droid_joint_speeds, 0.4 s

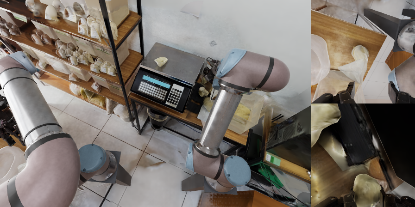R joints 74 -48 106 -164 -77 35, 686 -303 31, 32 13 -94, 69 64 32, 41. L joints 134 -108 113 -64 -79 -137, 22 583 373, -50 -21 -84, 4 -97 22, 60. Camera -121 35 1058, 48 2 -88, 8 -100 2

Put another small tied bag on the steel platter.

[0.00, -0.19, -0.01, 0.20, 0.00, 0.00, 0.99, 0.00, 0.00, 0.00, 0.00, 0.00, 0.00, 0.31]
